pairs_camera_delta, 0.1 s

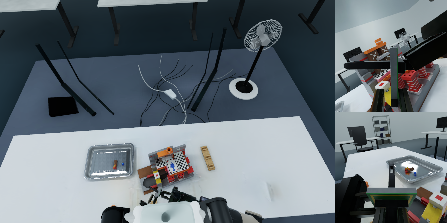R -24 495 1177, -93 -21 29, 35 -72 60, 14. L -83 520 1196, 45 -81 36, 85 52 11, 16. Camera 1426, -2 -57 -82

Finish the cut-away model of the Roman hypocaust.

R: position x=+0 y=+0 z=+0 grip=-14 | L: position x=-1 y=+3 z=-1 rotation rx=-0.1 ry=+0.0 rz=+0.0 grip=-1
